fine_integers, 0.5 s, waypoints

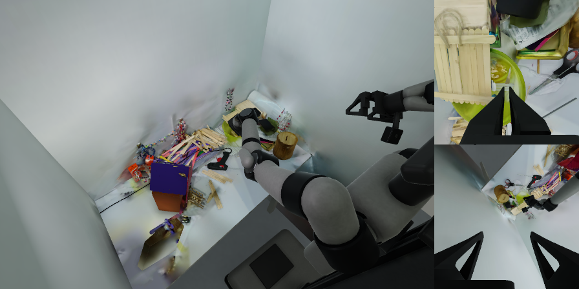R 200 -244 438, 57 2 -82, 46 82 34, 89. L 571 -107 91, 15 -29 -95, -99 -6 -14, 9. Camera 23 432 955, 50 -37 -78, -58 -82 1
19976,-24443,43829,7635,24456,2660,8921,57106,-10705,9119,21657,-20807,4768,884

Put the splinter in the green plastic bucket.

19976,-24442,43829,7635,24456,2660,8921,56092,-10563,13745,21475,-20071,4385,809
